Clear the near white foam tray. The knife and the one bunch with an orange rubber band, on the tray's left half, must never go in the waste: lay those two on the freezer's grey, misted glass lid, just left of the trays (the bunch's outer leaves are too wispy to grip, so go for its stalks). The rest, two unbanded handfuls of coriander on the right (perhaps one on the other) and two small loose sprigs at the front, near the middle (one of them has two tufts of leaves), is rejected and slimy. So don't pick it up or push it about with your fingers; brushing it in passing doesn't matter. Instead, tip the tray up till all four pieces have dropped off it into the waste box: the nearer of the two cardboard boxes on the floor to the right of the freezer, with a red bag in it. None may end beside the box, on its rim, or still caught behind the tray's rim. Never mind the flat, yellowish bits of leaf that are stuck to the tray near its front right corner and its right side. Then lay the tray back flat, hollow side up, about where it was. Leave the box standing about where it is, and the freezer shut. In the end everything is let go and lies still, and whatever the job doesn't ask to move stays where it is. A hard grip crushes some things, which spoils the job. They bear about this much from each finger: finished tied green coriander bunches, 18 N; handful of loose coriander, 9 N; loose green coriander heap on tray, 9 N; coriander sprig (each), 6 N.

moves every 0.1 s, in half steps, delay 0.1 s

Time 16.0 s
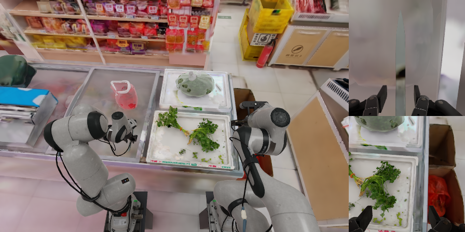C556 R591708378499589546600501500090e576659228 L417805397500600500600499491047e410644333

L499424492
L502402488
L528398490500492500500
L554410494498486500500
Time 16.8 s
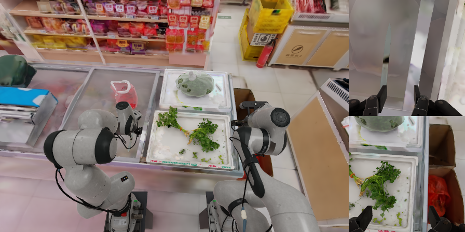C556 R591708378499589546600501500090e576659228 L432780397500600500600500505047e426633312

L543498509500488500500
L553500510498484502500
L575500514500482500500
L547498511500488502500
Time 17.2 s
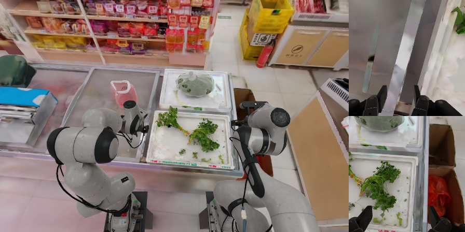C556 R591708378499589546600501500090e576659228 L443780399500600500599499516047e426634314

L539500510500488500506
L551502512498482500506
L576500516500482500500
L547500509500488502500
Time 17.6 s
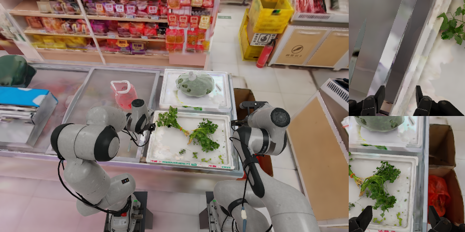C556 R591708378499589546600501500090e576659228 L454780401501600500596499527053e427635317

L541498510500488502500
L551500512498482500500
L576500516500482500500
L545500511500488502500
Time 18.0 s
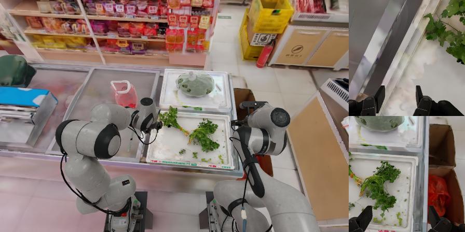C556 R591708378499589546600501500090e576659228 L466779402501600500593499538053e427636321

L539502512500488502500
L550500514500482500500
L576500516500482500500
L545500509500488502500
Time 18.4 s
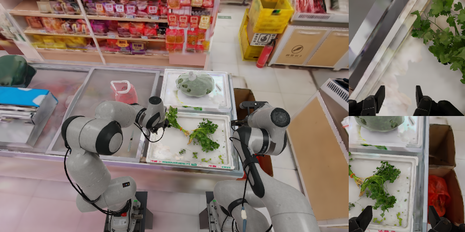C556 R591708378499589546600501500090e576659228 L477779404501600500588499548053e429638326

L538500514500488502505
L550502516500482502505
L576500516500480502500
L547500511500488502500
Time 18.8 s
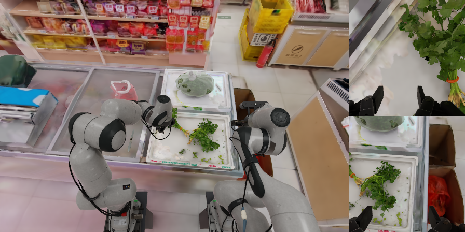C556 R591708378499589546600501500090e576659228 L488779406500600500582500557058e431641330

L536500514500488500500
L548504516500484500500
L577504514500482500500e536524530
L549504510500488502500e529516519
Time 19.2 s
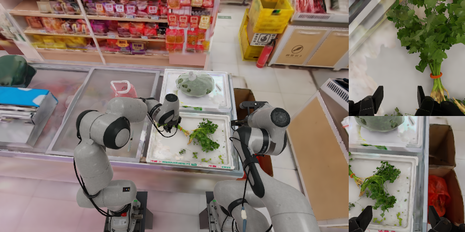C556 R591708378499589546600501500090e576659228 L499779408501600500575500566058e434644335

L538506514500488502500
L548512516500484500500
L572520517500482502500
L547514509500490502500
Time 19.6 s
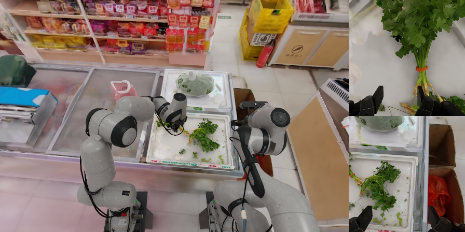C556 R591708378499589546600501500090e576659228 L511780410500600500568500573058e440648339

L526518512500494502500
L521524511500492500500
L533532507500492500500
L531526507
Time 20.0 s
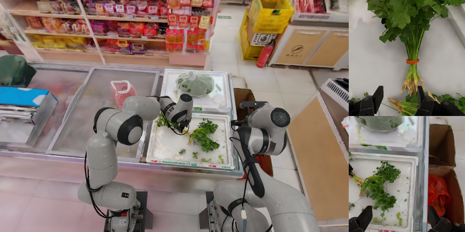C556 R591708378499589546600501500090e576659228 L518785411500600499564501577058e444653344

L519516511502496500500
L511512510
L509516505
L505516505
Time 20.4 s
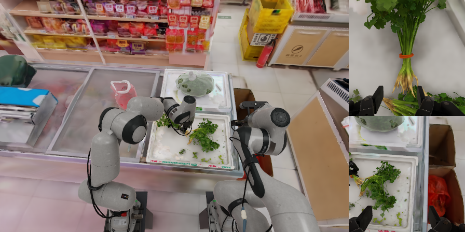C556 R591708378499589546600501500090e576659228 L522788411500600499562500578058e447656346

L505514505
L505516505
L505516505
L503512507
